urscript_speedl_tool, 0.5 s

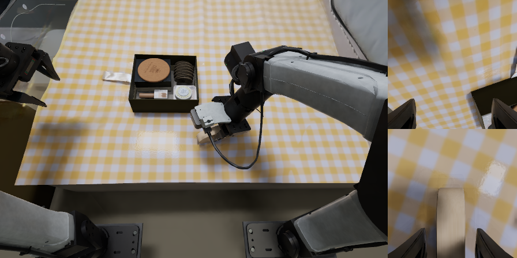R 56 496 217, -43 89 -14, -37 -3 93, 44. L -330 375 264, 16 98 8, 25 -12 96, 66. Camera 551, 0 91 41, 100 0 0

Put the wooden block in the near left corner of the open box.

speedl(in_tool([0.001, -0.002, 0.003, 0.01, 0.00, 0.01]), a=5) # right
rq_move(148) # right
speedl(in_tool([0.000, 0.000, 0.000, 0.00, 0.00, 0.00]), a=5) # left
rq_move(84) # left
